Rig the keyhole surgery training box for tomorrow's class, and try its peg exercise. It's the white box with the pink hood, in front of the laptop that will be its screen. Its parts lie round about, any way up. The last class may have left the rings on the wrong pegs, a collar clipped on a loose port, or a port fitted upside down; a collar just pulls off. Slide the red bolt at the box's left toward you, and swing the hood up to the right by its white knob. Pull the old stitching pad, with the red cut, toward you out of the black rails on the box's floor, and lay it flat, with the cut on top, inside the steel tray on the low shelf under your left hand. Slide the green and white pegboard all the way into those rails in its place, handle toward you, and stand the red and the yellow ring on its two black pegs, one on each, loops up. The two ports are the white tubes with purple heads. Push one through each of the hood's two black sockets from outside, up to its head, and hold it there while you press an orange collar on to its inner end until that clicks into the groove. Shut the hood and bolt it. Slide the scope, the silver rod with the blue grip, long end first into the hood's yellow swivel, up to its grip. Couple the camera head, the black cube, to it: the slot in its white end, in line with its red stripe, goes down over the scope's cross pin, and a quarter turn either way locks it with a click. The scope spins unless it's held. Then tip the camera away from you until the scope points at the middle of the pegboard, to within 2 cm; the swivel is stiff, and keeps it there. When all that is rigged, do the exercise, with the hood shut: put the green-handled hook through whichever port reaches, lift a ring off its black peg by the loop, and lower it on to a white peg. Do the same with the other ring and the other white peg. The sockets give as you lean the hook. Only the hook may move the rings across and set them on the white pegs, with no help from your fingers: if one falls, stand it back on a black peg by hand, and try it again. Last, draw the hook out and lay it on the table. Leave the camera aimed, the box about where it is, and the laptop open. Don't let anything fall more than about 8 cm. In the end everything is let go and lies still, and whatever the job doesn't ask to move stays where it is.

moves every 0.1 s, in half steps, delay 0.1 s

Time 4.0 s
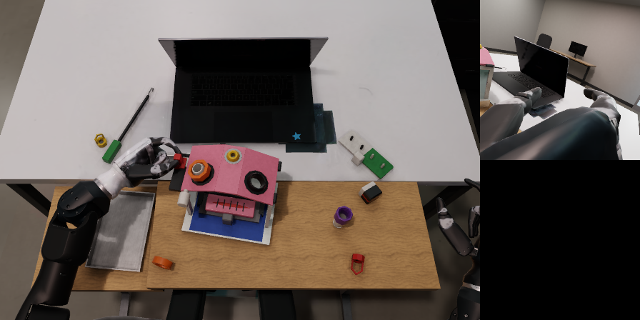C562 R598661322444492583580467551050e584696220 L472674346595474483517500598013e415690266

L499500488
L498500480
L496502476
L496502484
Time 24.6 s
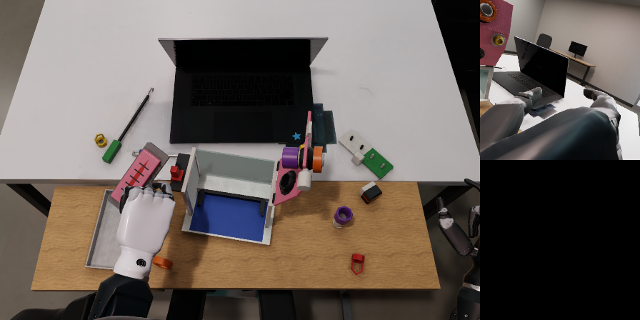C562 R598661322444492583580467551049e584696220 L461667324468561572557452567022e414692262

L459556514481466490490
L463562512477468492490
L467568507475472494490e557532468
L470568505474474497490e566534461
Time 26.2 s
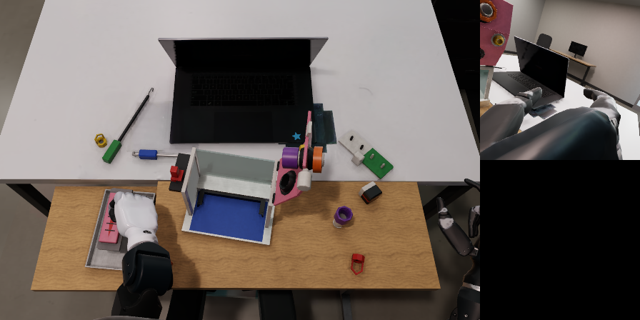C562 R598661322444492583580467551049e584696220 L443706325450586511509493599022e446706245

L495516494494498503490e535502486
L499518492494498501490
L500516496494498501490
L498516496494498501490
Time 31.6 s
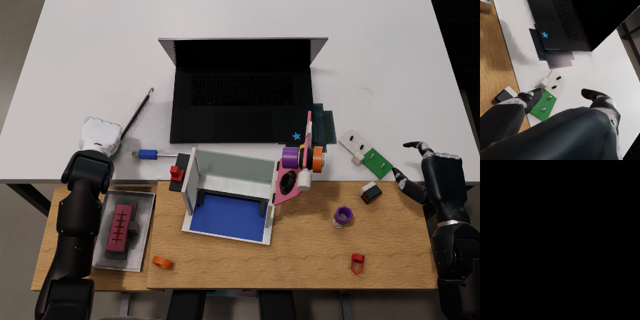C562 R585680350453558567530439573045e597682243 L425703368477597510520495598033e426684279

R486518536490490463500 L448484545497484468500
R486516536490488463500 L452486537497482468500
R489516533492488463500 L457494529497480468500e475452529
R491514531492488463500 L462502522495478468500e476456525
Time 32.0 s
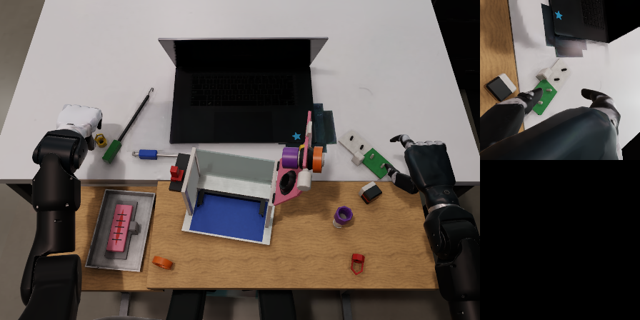C562 R583686355466573560510440579045e599677250 L417701376498600506509494599033e423675286

R491514529492488463500 L459516512493476473500
R491514529492488463500 L469524509491476473500
R493514527490488463500 L482542504491476473500
R493512527490488463500 L492554503491474475500
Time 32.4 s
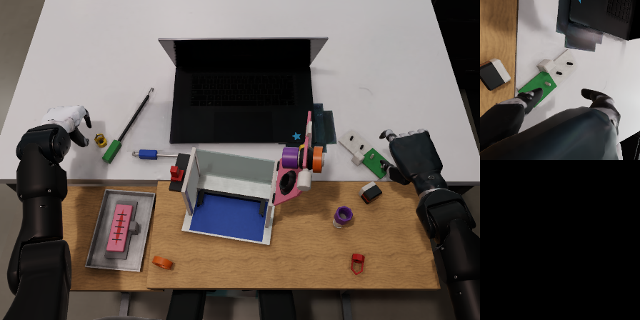C562 R581691360481583553488445583045e599671257 L410706378517598503492498600033e420669290

R494510525492488461500 L496536500494484484500
R494510525492488461500e504456538 L502512498497494494500
R494510523492488463500e502456538 L504496502
R500508522494488460500 L502496504
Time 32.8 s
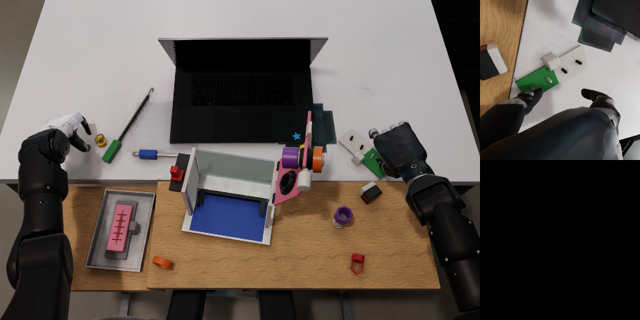C562 R579696364500589545467457584045e599665263 L409712378526597502482503598033e421667291

R500504522494488462500
R496508519492488463500
R496510519492488463500
R490510517492486463500e488464535
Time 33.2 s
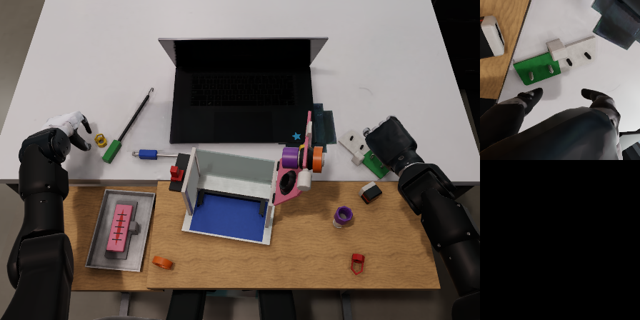C562 R580699367523588541450474583045e597658270 L409711378526597502482502598033e421667291

R491510515494488464500e487464533
R495504515497490466500
R499500512497492474500
R495504511498494478500
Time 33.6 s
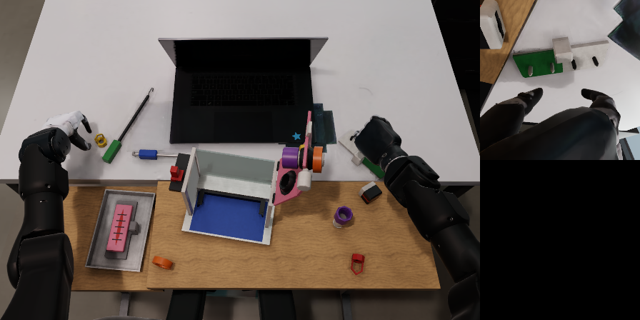C562 R580701369538583540440489579045e595654275 L409711378526597503482502598033e421667291

R495510509500494478500
R493514507500494476500
R494510505498496484500e489484515
R496502504499498494500e495482511
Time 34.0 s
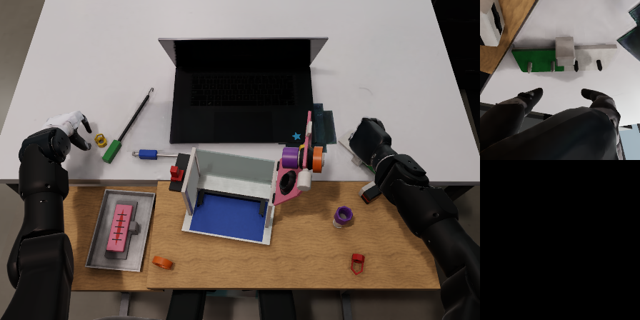C562 R579704369548578540437499577045e592653277 L409711378526597503482502598033e421667291

R501494506
R501492506
R500496502
hold
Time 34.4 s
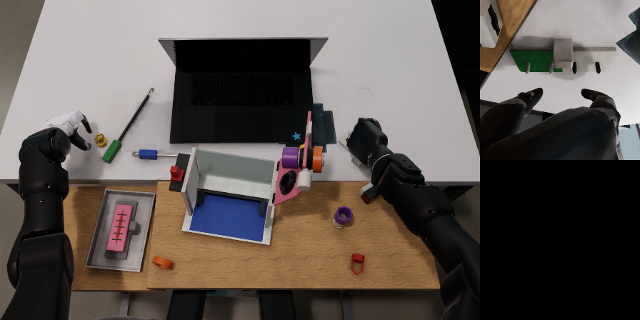C562 R579704370549577541436500577045e592652278 L409711378526597503482502598033e421667291

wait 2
R494510497 L512512501
R489522491500498500500 L524522502500502500500
R487532487500496500500 L534530503498504498500
R484540484 L536532500
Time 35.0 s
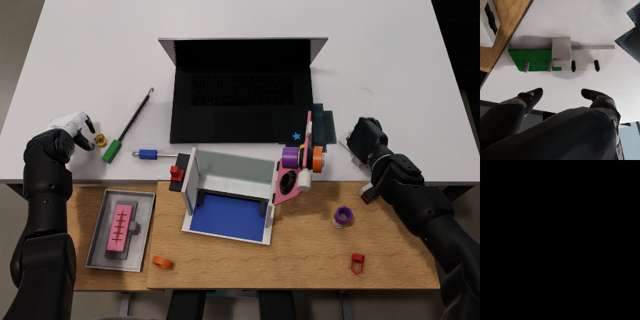C562 R579704370549577542436499577045e592652278 L411713379526596503482501598033e423667291

R484544482498494498500 L522518500
R482540482498494498500 L512506501
R489528487
R493516493498498500460 L498502500500502502464
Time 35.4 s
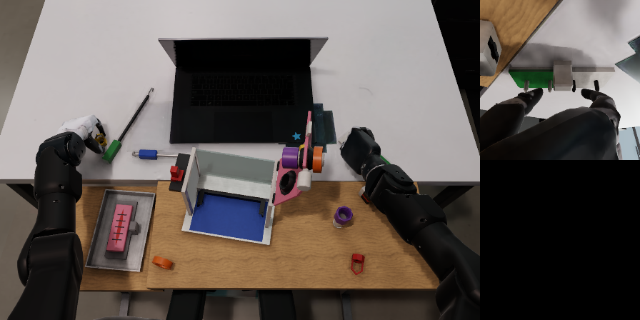C562 R576711367548577543434499575045e591656277 L416716379528596502483503599033e425667292

R498508496500498500460 L498502500500502502464
R498506496500500500484 L498502498498500502481
R500504498500500498484 L498502498498500502481
R500506498500500498484 L500500498500500500481
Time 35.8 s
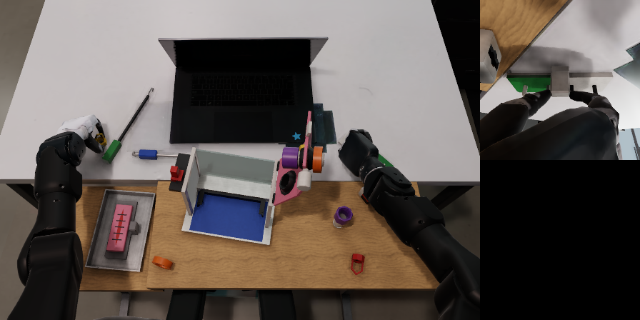C562 R575711367547577543433499575021e591656276 L416716379527596502484502599024e425667292

R500482496 L500478500
R500460496 L500456500
R498464500e517470504 L500466502
R509476505e511478505 L498484502
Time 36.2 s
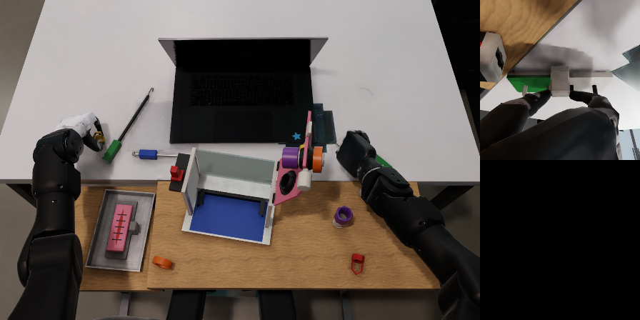C562 R574709366547577543433500574021e592655276 L416712379526596502484502599024e425668292

R507486505
R502492504
R502494504
R502494504
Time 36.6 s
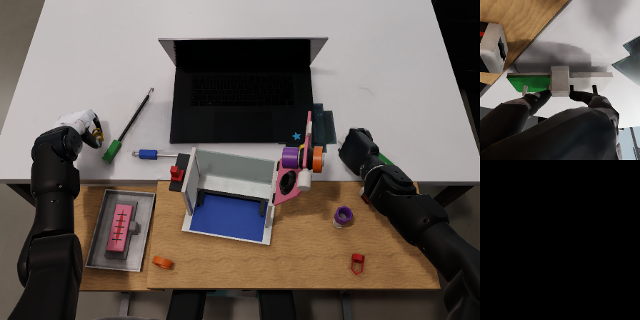C562 R575708366548577543433500574021e593653277 L416711379526596503484502599024e425668292

R502494504
R502496502
hold
hold
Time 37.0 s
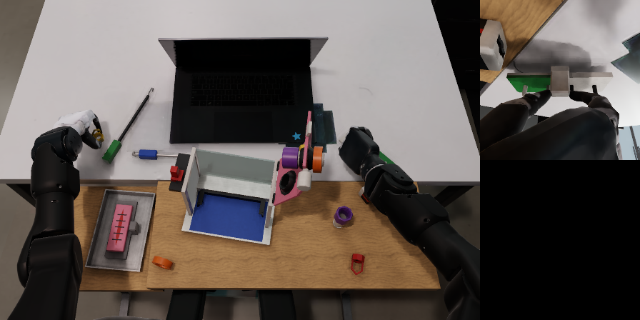C562 R575707366548577543433500574021e593653276 L416711379526596502484502599024e425668292

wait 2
R476486496504496516490
R453470491505492530490
R442466482506490538490
R445470477506490538490
R450480467502492538490
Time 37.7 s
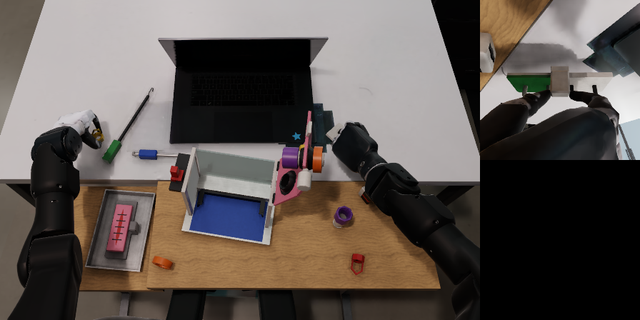C562 R564700365527583549431481570021e597653274 L416711379526596502484502599024e425668292

R450482463500492538490
R452482459500492538490
R453484455498494536490
R457488448494494537490
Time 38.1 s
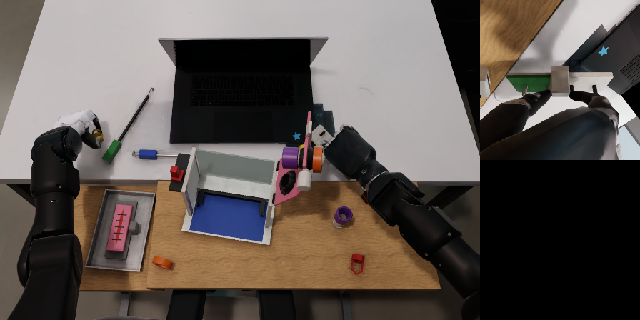C562 R554694358502587550435463566021e600656269 L416711379526596502484502599024e425668292

R454488444492492537490
R460490438490492537490
R461492434488492535490
R477500452492496521490
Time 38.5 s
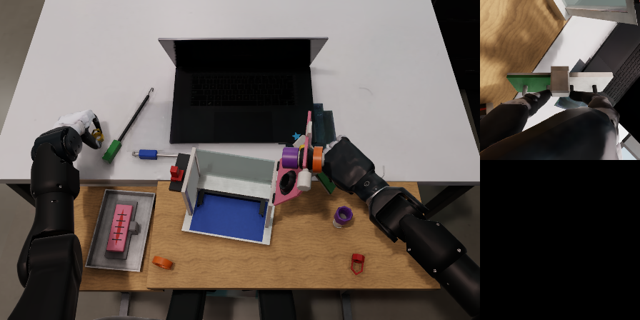C562 R545691349480587545442452566021e603659264 L415711379526596502484502599024e425668292

R483504449492494517490
R479500436486492522490
R482500438488492519490
R487504433487492511490
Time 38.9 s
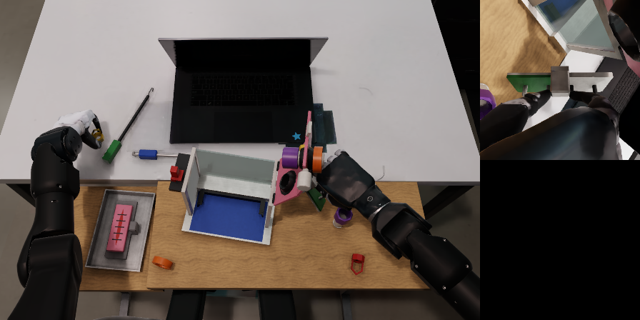C562 R541690339466586539446448567021e606661258 L415711379526596502484502599024e425668292

R492506424485490508490
R495506428486488503490
R501510430489486495490
R502512423491484489490
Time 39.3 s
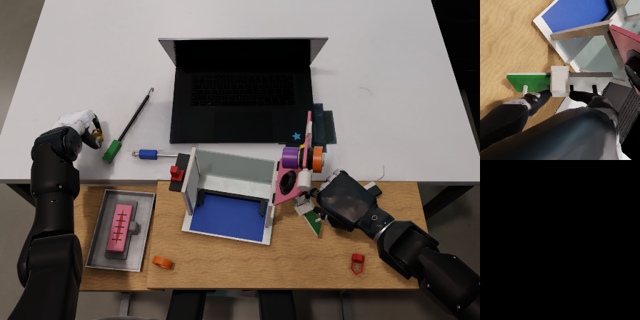C562 R539690325460587528443452567021e611659251 L415711379526596502484502599024e425668292

R502510423493482487490
R500514422494480481490
R496514422498476476490
R494510444498482484490
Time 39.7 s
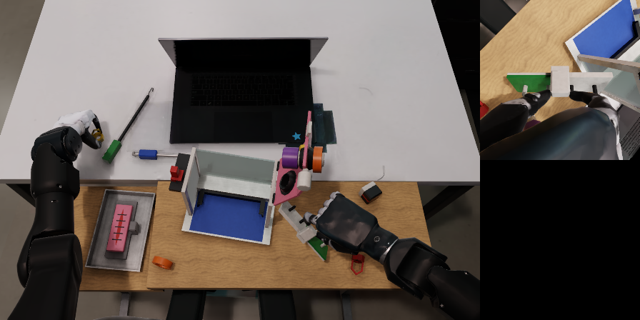C562 R539691313466592521431461561021e615656248 L415711379526596502484502599024e425668292

R489510453502480484490
R481514448508476477490
R464512445512472475490
R453510455514472476490
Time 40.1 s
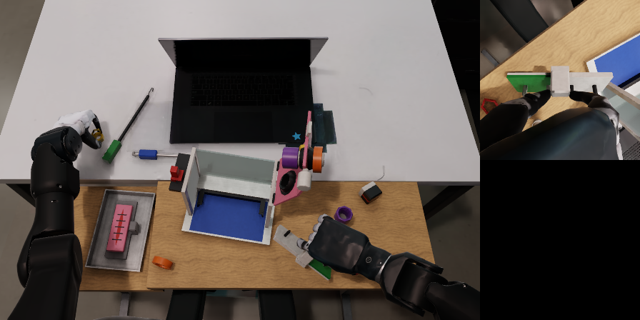C562 R537695303478595520419471550021e616654248 L415711379526596502484502599024e425668292

R440510468518472478490
R427510473522472480490e461522550
R417512478522476484490e449532555
R412510483523480486490
